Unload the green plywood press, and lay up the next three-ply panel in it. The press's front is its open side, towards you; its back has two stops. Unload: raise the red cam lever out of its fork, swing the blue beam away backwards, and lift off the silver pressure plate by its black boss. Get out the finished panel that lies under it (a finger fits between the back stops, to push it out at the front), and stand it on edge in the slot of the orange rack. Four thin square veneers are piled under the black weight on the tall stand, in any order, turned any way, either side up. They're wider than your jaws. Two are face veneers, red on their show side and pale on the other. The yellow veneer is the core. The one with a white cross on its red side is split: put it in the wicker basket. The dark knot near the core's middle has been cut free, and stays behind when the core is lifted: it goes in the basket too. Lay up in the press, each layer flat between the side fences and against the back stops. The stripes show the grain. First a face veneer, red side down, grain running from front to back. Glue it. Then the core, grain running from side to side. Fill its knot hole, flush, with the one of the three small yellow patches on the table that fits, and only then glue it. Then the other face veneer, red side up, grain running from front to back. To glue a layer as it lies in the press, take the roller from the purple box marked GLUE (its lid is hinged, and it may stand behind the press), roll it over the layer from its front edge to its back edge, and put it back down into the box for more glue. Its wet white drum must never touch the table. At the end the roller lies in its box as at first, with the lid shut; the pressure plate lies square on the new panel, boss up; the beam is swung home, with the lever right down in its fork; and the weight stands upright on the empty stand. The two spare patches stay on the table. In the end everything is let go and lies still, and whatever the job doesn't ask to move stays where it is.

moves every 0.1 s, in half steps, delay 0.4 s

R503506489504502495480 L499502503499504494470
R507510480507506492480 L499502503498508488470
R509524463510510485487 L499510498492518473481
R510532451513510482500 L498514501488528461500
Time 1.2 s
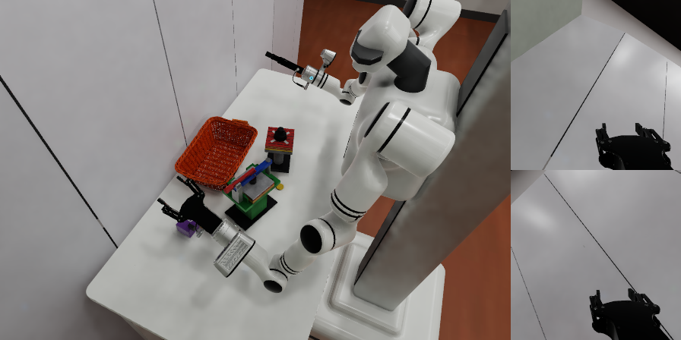C550 R511665527410468528508553585062e593652469 L449655366424449541564456564062e537649329

R511536441513512479500 L501518502482534451500
R516534443516516475500 L500520504479538445500
R530544426518522467500e670484420 L501518506478538444500
R534560401518524458500e660468409 L499516507478536444500
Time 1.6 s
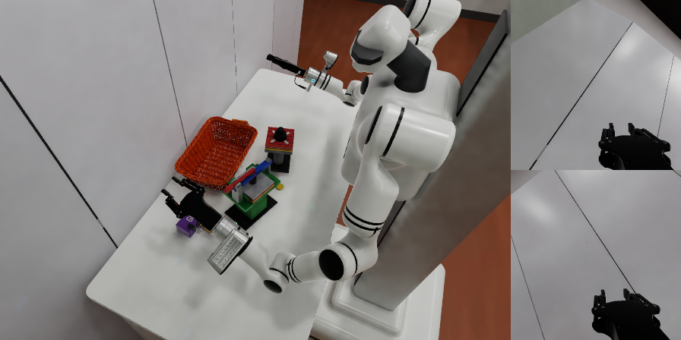C550 R512667521409473530516543589043e597655458 L449655369423464553564446555034e542643312

R538562383516522450500e643452398 L502512512475534443500
R541558384516516446500e613442399 L503506514474532444500
R552544405511502450500 L507500517470528446500
R554534411506490453500 L508498518467524449500
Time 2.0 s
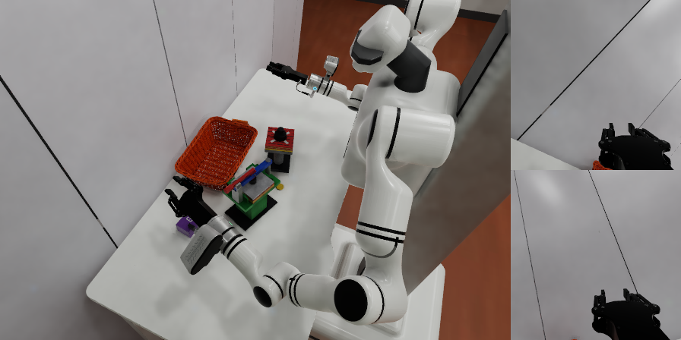C550 R513671509407483533530521593043e615653446 L450660372435503576550426546034e537620291

R559528401505476459500 L513492523464518451500
R567528401502470462500 L516490525460514452500
R572530403499464466500 L523484533457510455500
R570524400495458471500e576422595 L528484539454508462500
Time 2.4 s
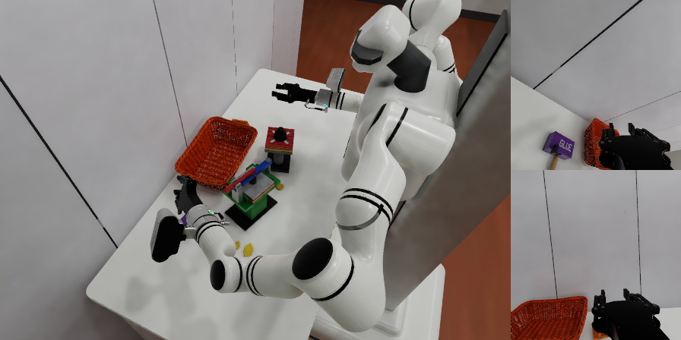C550 R519678484406512533534500594043e638642434 L454664376462542582521417552034e519589292

R566524413495460475500 L539484545449500466500
R558520422498464480500 L549486548447496470500
R541514445498476488500 L569490555444492476500
R525508466498484492500 L583498555441488480500
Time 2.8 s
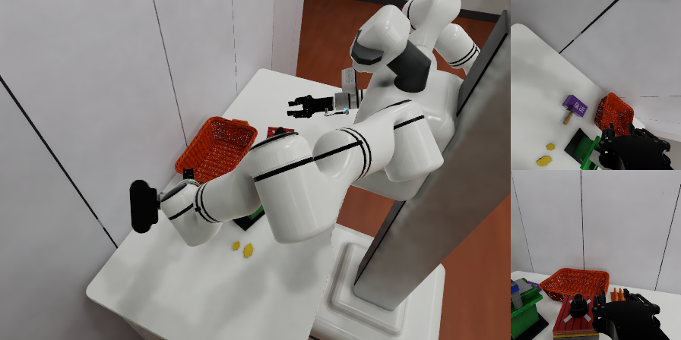C550 R531682463406533509509498600043e654628443 L461666378488576564490435576034e507565312

R512504484498492496500 L600502561448488492500
R504502495 L607510557452486504500
L601514551465492510500
L588516547474496515500
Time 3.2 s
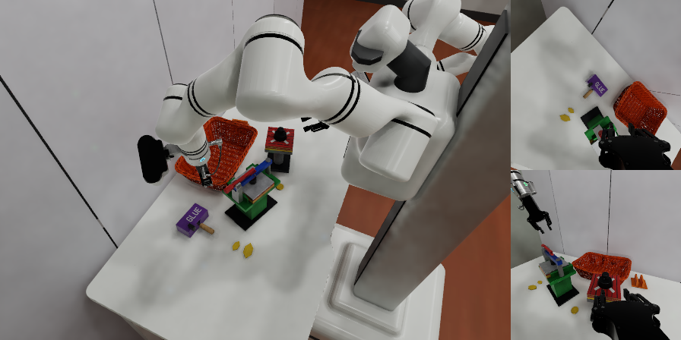C550 R540685451410542491490500600043e660619455 L474666386502596527467475591034e508551341

L559512529483498511500
L537508518491502509500
L515502506
L505500504
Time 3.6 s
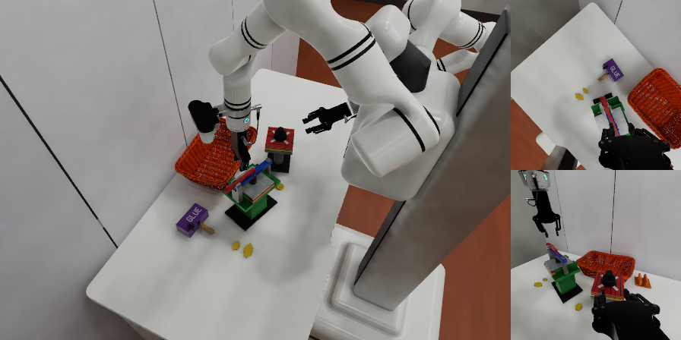C550 R540685450410542490489500599043e660618457 L496669397495600499457499590034e522545371

hold
hold
hold
hold
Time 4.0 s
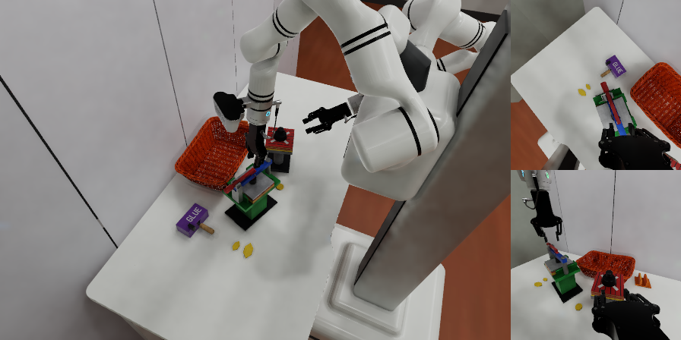C550 R540685450410542490489500599043e660619457 L499669398492600496457500590034e529544378

R486500499 L491502491502494499500
R474500498 L482506485501490497500
R439498497 L464514463503478496500
R411496497 L449518448504466495500
R414496493 L435524433503458494500
R432504492 L431528433503456494500
R453512494 L458534453502472495500
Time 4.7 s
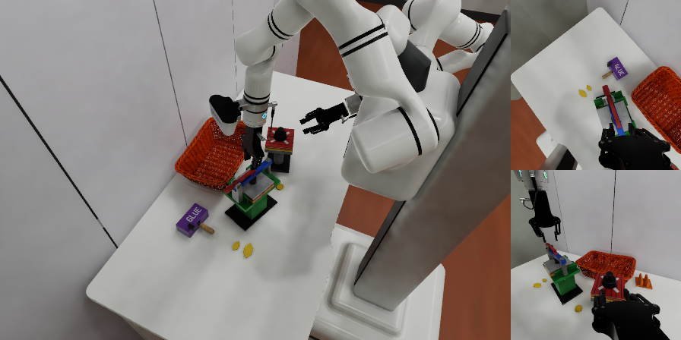C550 R533686450411544490490501599043e655624463 L493671393494600497447499585034e523546375

R466508496 L487538480501490497500
R482504496501500502467 L501536497
R492500498501500502467 L502530499
R499500498500500500479 L503516501
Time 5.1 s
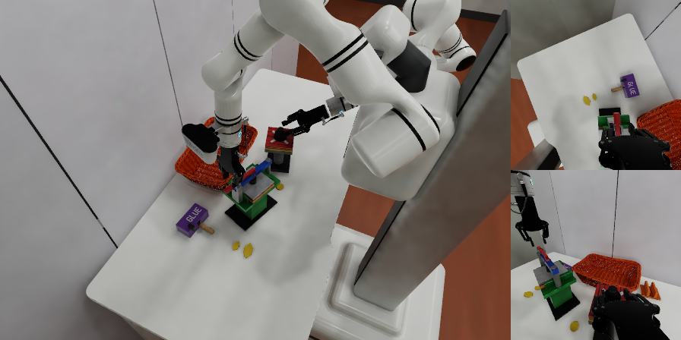C550 R520687449410543490489500599043e647633470 L482677382497600497429500570034e515551371

R500500500500500500489 L502506499
R499500498500500500489 L500502500500500500476
R499500498500500500489 L501502502500500500476
L501502502502500499485
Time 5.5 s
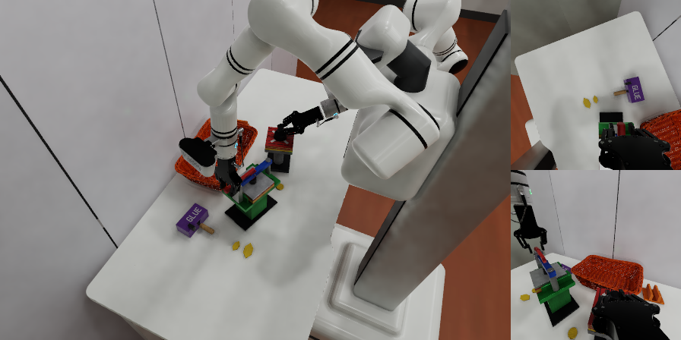C550 R519687449410542490489500599021e644635470 L482681382497600497429500570034e512554372

L500500500502500499495
L500500500500500500495
L502500499500500500495
L501500502500500500505
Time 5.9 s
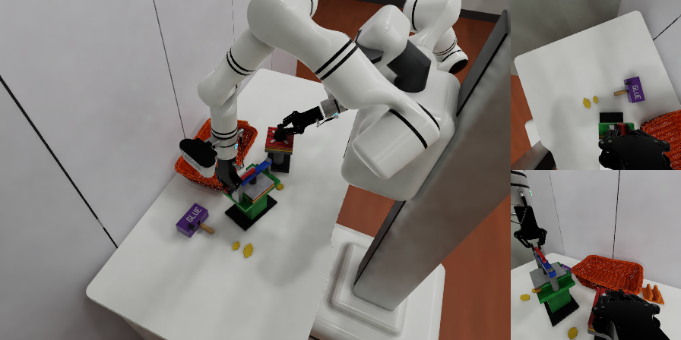C550 R519687449410542490489500599021e644635470 L482681382497600497429500570015e512554372

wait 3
R500494500 L501494502496502505500
R500488500 L499488503490502510500
R537474500496498502490 L501478506480502518500
R572462502494496501490 L504472507475502525500
R603498505491496500490 L502472508477504524500
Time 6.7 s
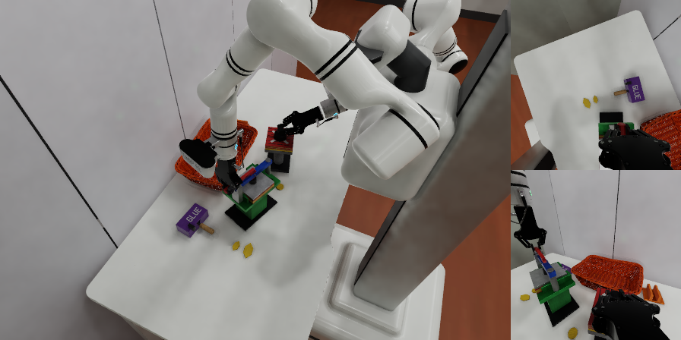C550 R519687449410542490489500599021e646634470 L482681382496600497429500570015e515554374

R614532503491496500490 L503478510479504521500
R590582498495498498490 L503486505486504512500
R549604493 L502494504494504506500
R509614488504504503490 L497498506498506501514
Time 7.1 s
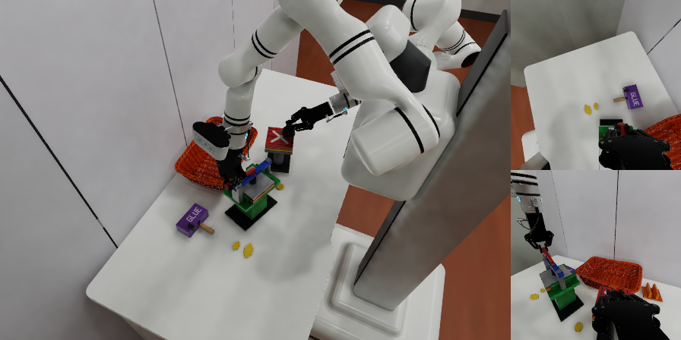C550 R534684449410540485486505599021e653627464 L483676383480596480428500570015e528554386

R487610480508506502490 L492500511500510500508
R478586478506506503490 L480500525500524500505
R480564488504506503490 L469500535500536500500
R484530495 L459498559501550502500
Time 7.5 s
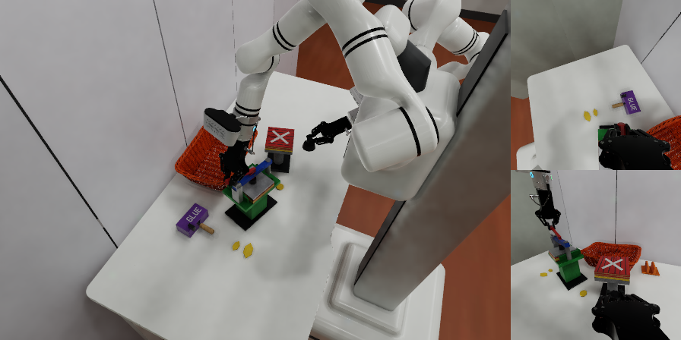C550 R545709447411543487486503599021e653630451 L482674384476594477431500572020e534555391

R488508500 L459500571501560502500
R495500503 L467500585501566502500
R497498504 L475500587500568500500
R499498503501500502519 L487498592502568499500
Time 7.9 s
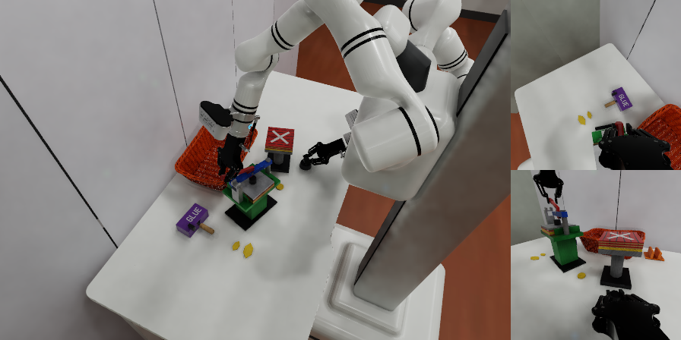C550 R542721445411543490489500599021e646638444 L477674391471594483451501587023e533555391

R499498503501500502519 L496498591503566501500
R510494506501500502515 L509498591503568501500
R520490507 L520498590503570501500
R529470511500504500500 L530498579500564500500
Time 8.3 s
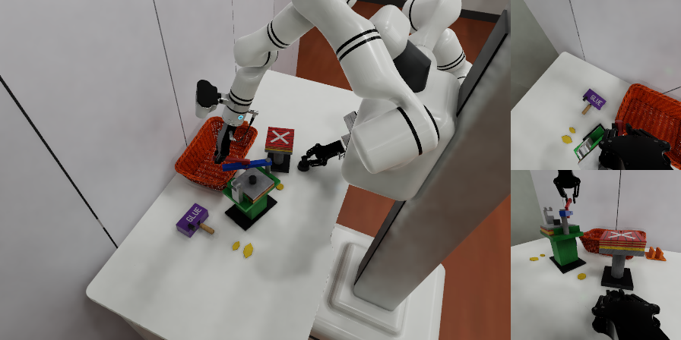C550 R542721444410542490489500599024e645640444 L473675410466594499500501600023e529556389

R530448518498506501500 L535498572500562500500
R513424527498512501486 L534500557502552499500
R495410537498518501486 L529500541503540501500
R483412535499518503491 L520498523501526502500
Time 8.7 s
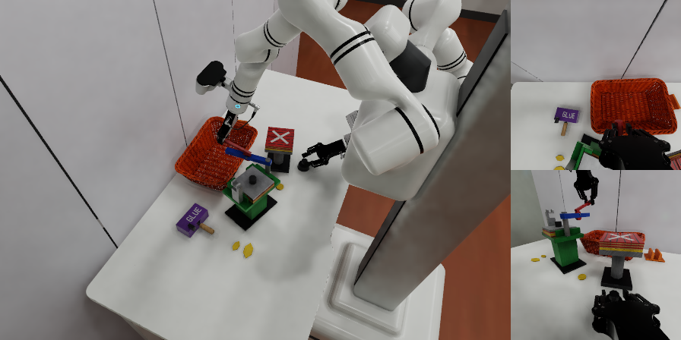C550 R544717446409541491490500599039e647637443 L478674428471594516549500587023e525556387

R482430533503516501500 L513498516500516500500
R488454523503512501500 L501496502500502500508
R493474513502508499500 L492494493500492500508
R499494507 L500474484500494500506
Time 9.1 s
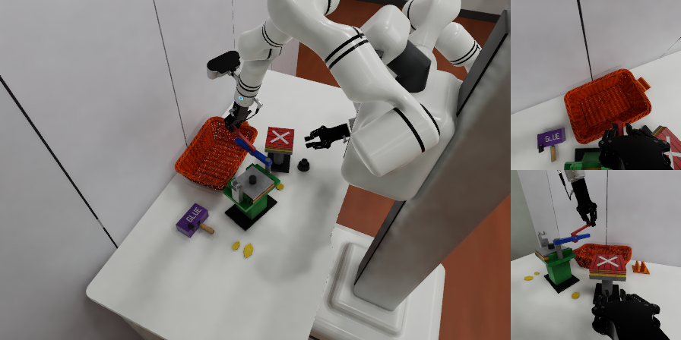C550 R542699452407538500500501600026e654628440 L485674438477594525574500567023e522557385

L512456480499500498500
R504504500 L529460454493500492509
R503502501 L544472430488498486508
R503502501 L540496407484496484505
